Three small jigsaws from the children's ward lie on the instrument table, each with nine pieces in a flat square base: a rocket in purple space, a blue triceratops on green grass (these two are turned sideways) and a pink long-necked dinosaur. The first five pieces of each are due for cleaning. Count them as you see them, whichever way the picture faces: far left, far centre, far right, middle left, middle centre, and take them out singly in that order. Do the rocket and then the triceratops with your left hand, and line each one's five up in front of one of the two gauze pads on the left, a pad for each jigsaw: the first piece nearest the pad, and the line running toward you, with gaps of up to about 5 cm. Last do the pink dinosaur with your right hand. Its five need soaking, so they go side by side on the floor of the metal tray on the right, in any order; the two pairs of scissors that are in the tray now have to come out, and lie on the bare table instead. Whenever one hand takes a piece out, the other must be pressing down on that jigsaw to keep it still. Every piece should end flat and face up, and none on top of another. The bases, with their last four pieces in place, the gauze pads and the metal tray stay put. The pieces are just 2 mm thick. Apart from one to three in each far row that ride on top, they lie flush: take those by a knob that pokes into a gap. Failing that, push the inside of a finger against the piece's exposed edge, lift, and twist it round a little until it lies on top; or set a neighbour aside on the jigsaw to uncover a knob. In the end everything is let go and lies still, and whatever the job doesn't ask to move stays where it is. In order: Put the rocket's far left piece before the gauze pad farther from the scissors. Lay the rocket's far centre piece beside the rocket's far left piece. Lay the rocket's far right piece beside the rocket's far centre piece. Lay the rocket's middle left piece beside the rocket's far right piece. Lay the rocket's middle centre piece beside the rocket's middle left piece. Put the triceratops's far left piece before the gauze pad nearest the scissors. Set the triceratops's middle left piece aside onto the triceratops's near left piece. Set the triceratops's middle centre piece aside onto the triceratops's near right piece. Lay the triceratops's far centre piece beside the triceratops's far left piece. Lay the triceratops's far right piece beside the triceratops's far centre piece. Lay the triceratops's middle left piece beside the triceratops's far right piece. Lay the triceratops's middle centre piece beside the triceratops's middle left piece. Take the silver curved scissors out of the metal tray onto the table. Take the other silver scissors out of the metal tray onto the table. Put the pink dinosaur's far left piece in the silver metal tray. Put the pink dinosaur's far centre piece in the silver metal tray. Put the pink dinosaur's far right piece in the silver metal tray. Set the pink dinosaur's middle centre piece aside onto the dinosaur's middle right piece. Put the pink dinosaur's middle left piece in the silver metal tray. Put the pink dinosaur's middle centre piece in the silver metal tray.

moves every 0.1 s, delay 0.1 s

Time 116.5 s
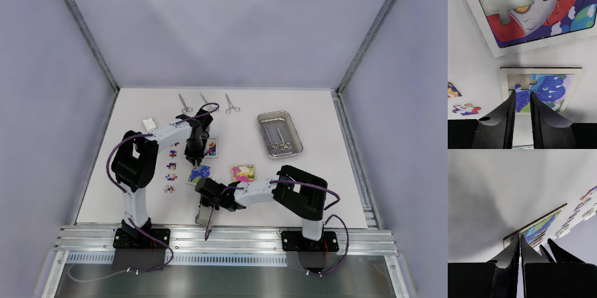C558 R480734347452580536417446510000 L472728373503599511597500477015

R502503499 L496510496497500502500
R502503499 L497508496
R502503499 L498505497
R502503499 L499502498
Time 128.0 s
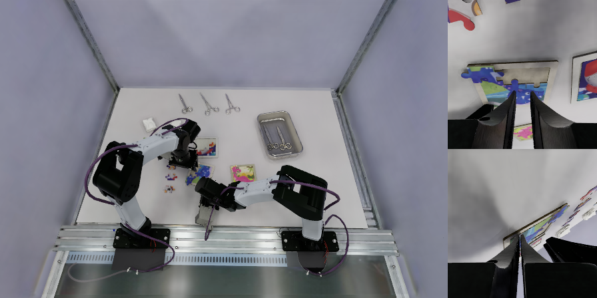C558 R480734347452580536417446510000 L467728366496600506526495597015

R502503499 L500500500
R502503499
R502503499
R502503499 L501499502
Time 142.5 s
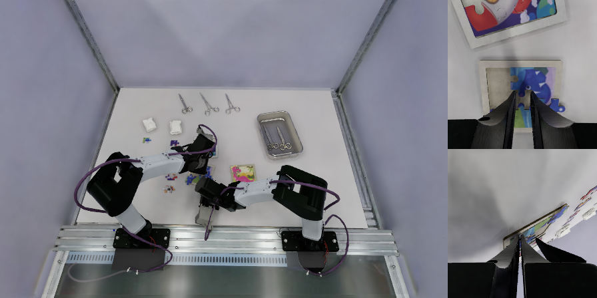C558 R480734347452580537417446510000 L477729368513586550596501473015

R502503498 L500503499499500501500
R502503498 L499506499498501502500
R502503499 L499508498497501502500
R502503498 L498509498497500502500
R502503499 L498507498
R502503499 L499505498
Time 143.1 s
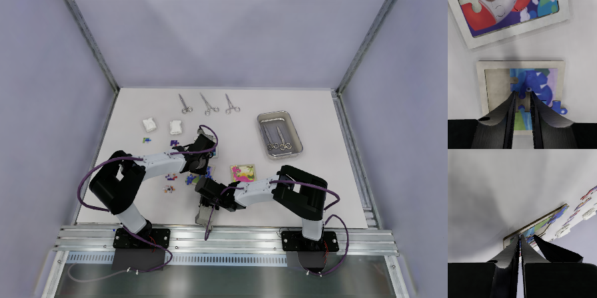C558 R480734347452580537417446510000 L477731368512587548596502473015

R502503498 L499503498
R502503499 L499503498
R502503499 L499503498
R502503498 L499503498
R502503499 L499503498
R502503499 L499503498
R502503498 L499503498
R502503498 L499503498
R502503499 L499503498
R502503499 L499503498
R502503499 L499503498499500501485
R502503498 L499503498499500501485
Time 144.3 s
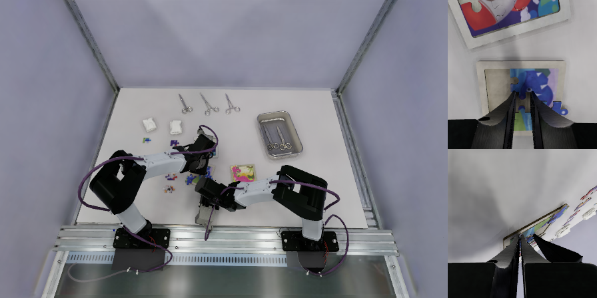C558 R480734347452580537417446510000 L477731368512587548596501473009

R502503498 L498503498499500501492
R502503498 L498503498499500501495
R502503498 L498503498499500501495
R502503499 L498503498499500501495
R502503498 L500494500502500499495
R502503499 L502485503504500497495
R502503498 L503478504506500496495
R502503498 L504471506508500494495
R502503499 L504471506508500494495
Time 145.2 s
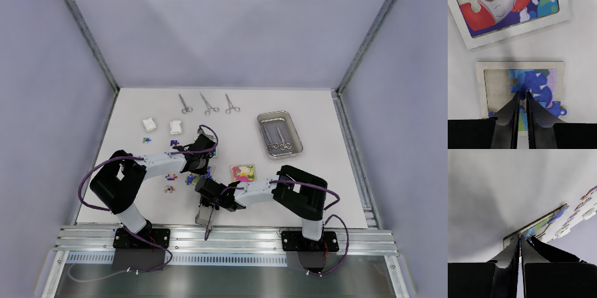C558 R480734347452580537417446510000 L477731368512587548596501473006

R502503499 L504474506507500494495
R502503499 L503481504506500496495
R502503498 L502485503504500497495
R502503498 L502486503504500497495
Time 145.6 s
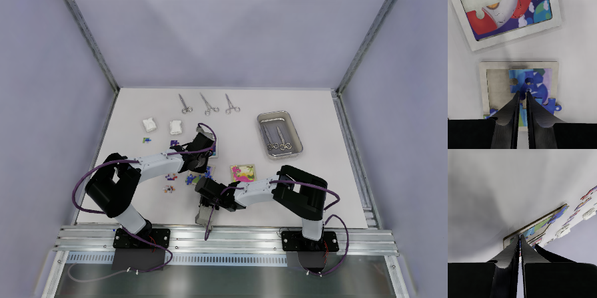C558 R480734347452580537417446510000 L478727368515585551596499473006

R502503498 L502486503504500497495
R502503499 L502487503504500497495
R502503499 L502490502503500498495
R502503498 L501496501
R502503498
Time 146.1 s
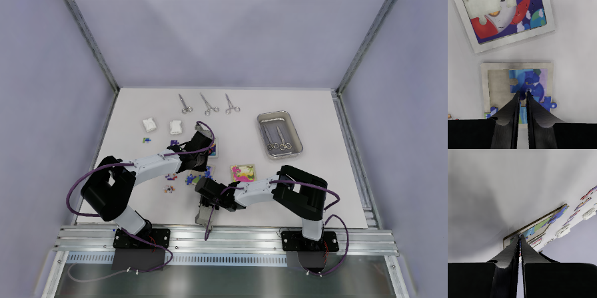C558 R480734347452580537417446510000 L478723369517583554596498473006

R502503498
R502503498 L500502500
R502503499 L500502500
R502503498
R502503499
R502503499
R502503499
R502503499
R502503499
R502503498
R502503498
R502503498
R502503498
R502503498
R502503499
R502503498
R502503499
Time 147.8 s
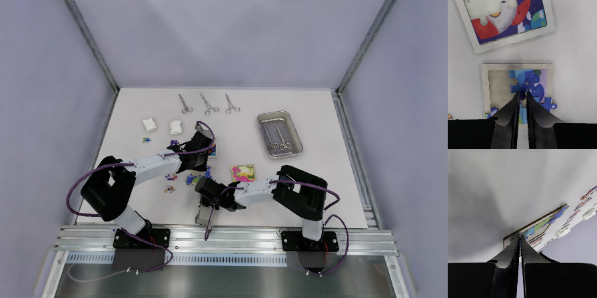C558 R480734347452580537417446510000 L478723369517583554596498473006

R502503499 L495500502500502500495
R502503499 L490499504500503500495
R502503498 L479499507500504500495
R502503498 L469499509500504500495
R502503498 L457498511500504500495
R502503499 L452493514502504499495
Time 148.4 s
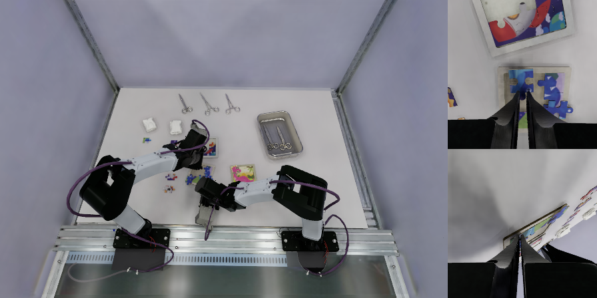C558 R480734347452580537417446510000 L470726373514584553597500474006

R502503499 L444490519503503499495
R502503498 L438490522504502499495
R502503498 L432493523503501500495
R502503499 L430495522502500501495
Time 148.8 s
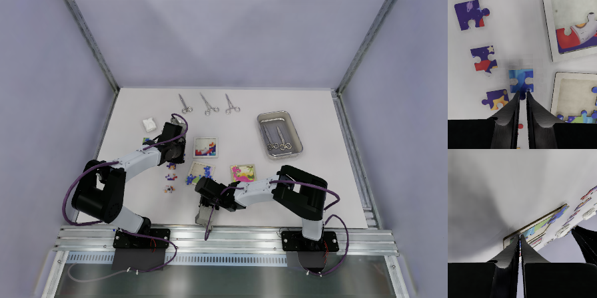C558 R480734347452580537417446510000 L451724379511583555598501480006

R502503499 L430496521502499501495
R502503498 L432497522501498501495
R502503499 L440498523500497501495
R502503499 L447497525500497500495
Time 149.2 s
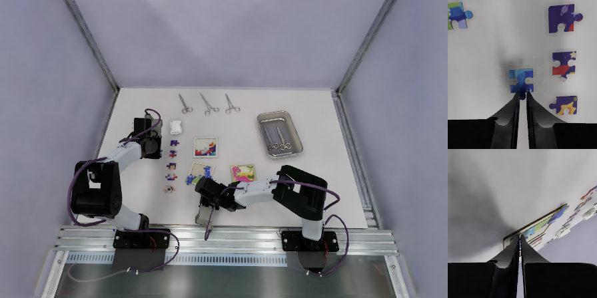C558 R480734347452580537417446510000 L424726386501584554600504492006

R502503499 L460497521500498500495
R502503498 L469499516500498499495
R502503498 L483504509498499498495
R502503499 L494507505497500497495
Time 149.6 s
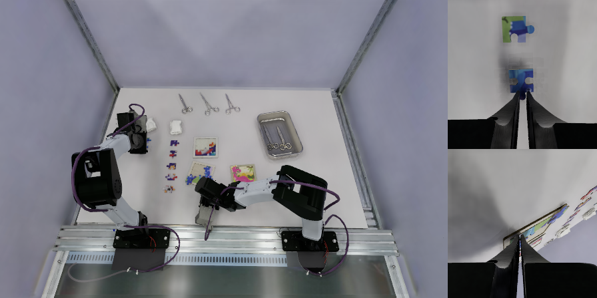C558 R480734347452580537417446510000 L411728390496585552600505499006

R502503498 L501507503497502496495
R502503498 L503505502498502497495
R502503498 L503502502499502497495
R502503498 L502500503499502497495
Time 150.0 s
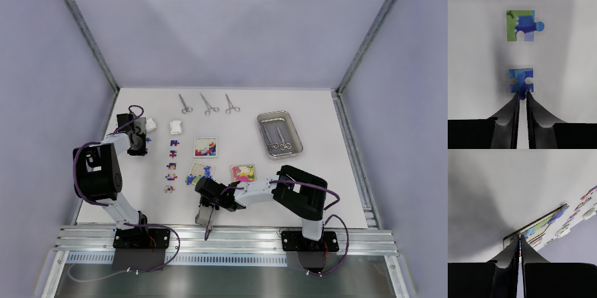C558 R480734347452580537417446510000 L411732390497587549600504499006

R502503499 L502499503500502497495
R502503499 L502499503500502497495
R502503498 L502499502500502497495
R502503498 L502499502500502497495
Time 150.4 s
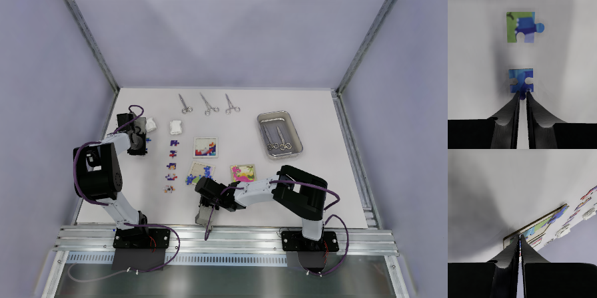C558 R480734347452580537417446510000 L411732390497587549600504499006

R502503499 L502499502500502497495
R502503499 L502499502500502497495
R502503498 L502499501
R502503498 L502499500
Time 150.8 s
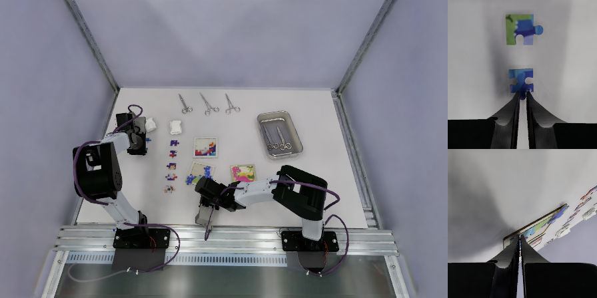C558 R480734347452580537417446510000 L411732391499587549600502498006

R502503498 L502499499
R502503498 L501499499
R502503498
R502503498
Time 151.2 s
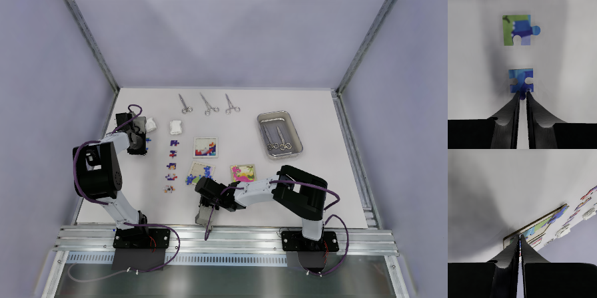C558 R480734347452580537417446510000 L412732391500587549600501497006

R502503499
R502503499
R502503499 L500499501501500500514
R502503499 L500498503501500500509
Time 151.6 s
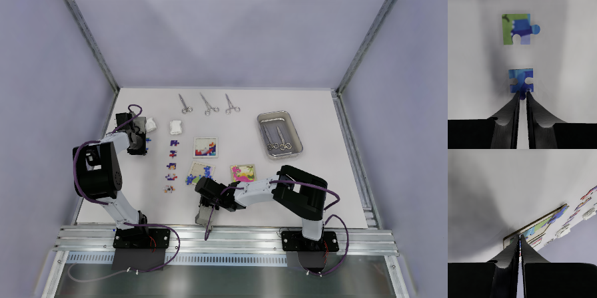C558 R480734347452580537417446510000 L412732391501587549600501497007

R502503498 L500493504503500501508
R502503498 L499487505504500501500
R502503499 L499481506506500501500
R502503499 L498476507508500502500
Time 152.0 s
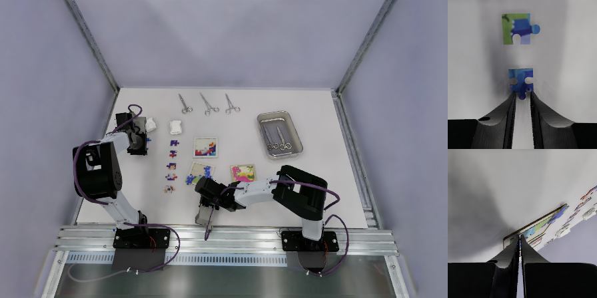C558 R480734347452580537417446510000 L412732391501587549600501497015

R502503498 L498470509510500502500
R502503498 L498466510511500502500
R502503499 L501472503507489501500
R502503499 L505478495503479499500
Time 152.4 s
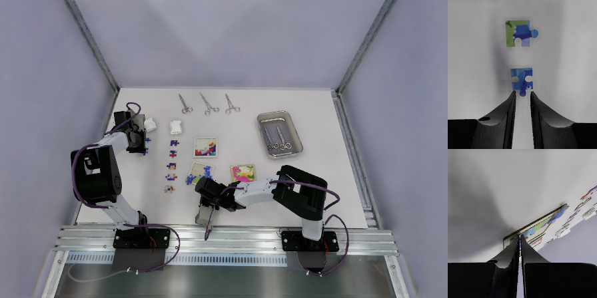C558 R480734347452580537417446510000 L411726392500584554600502498015

R502503498 L516485488498469496500
R502503498 L525489483495463494500
R502503498 L537491479492459492500
R502503499 L542490477491456492500
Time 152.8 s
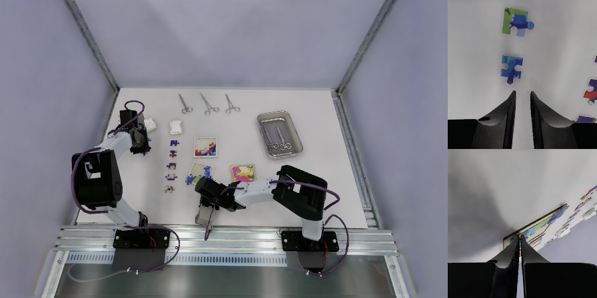C558 R480734347452580537417446510000 L417725388492587548598498519015

R502503498 L549489477491454491500
R502503499 L553491477490452490500
R502503499 L556494478489453488500
R502503498 L556499478488453487500
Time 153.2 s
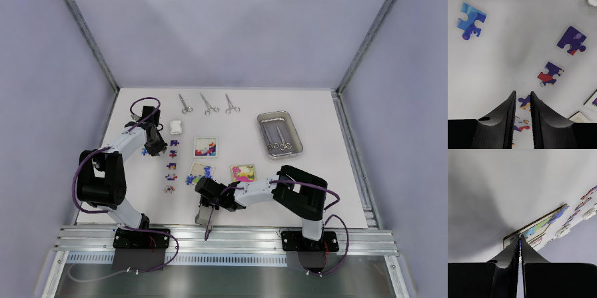C558 R480734347452580537417446510000 L437720383488593534583490556015

R502503498 L556502479487454487500
R502503498 L557503480487455487500
R502503498 L558502483489457487500
R502503499 L558503484490459487500
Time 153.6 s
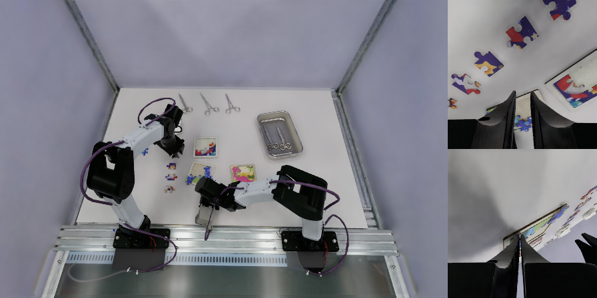C558 R480734347452580537417446510000 L456720379491598520556488582015

R502503498 L552506484491465489500
R502503498 L547507486492469490500
R502503499 L537511486493477494500
R502503499 L529513487493483497500
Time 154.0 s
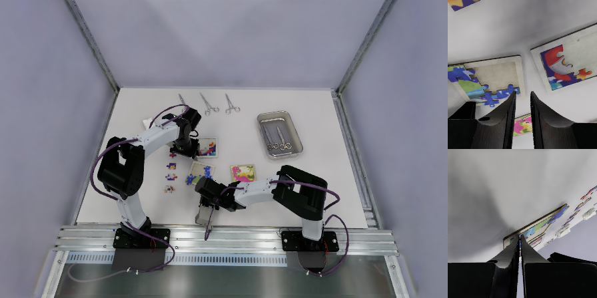C558 R480734347452580537417446510000 L471722376498599513533489594015

R502503498 L517516488494492501500
R502503498 L507518489494498504500
R502503498 L500514492496500504500
R502503498 L498509494497500504500
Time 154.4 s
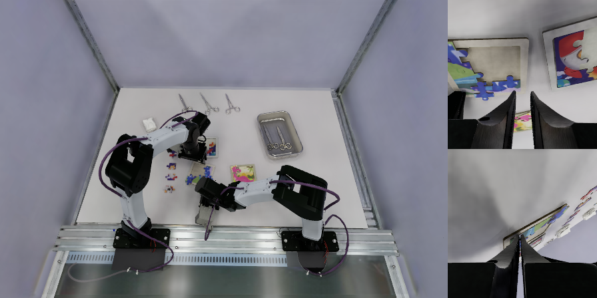C558 R480734347452580537417446510000 L477726373498600507526494596015

R502503499 L498504496499500503500
R502503499 L498502496
R502503498 L498502496
R502503498 L498502496
R502503498 L498502496
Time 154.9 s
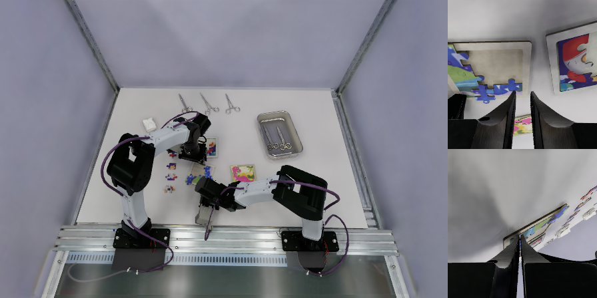C558 R480734347452580537417446510000 L477727373498600506527495596015

R502503498 L497502497
R502503499 L496502498
R502503499 L496502498
R502503498 L497502499
